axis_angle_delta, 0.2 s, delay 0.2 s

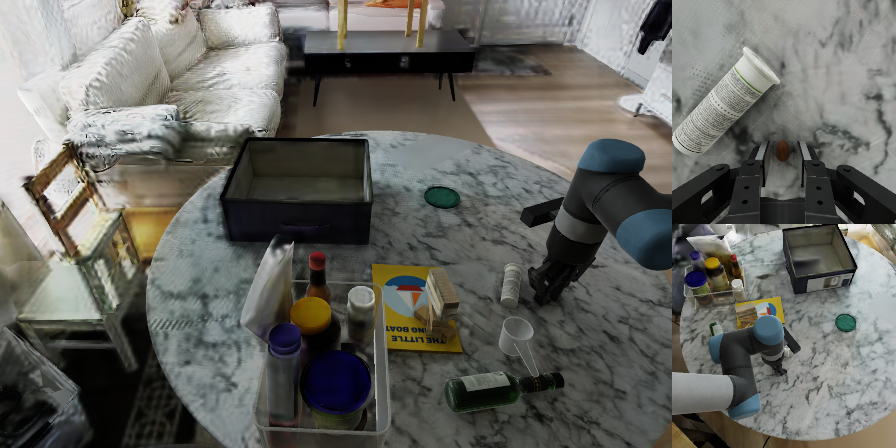R 526 -209 20, 0 0 -100, -28 -96 0, 25. Camera 359 434 613, 60 -49 -63, -63 -78 0

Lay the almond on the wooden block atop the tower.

position: -0.1 -0.1 0.9; gripper: 0.0
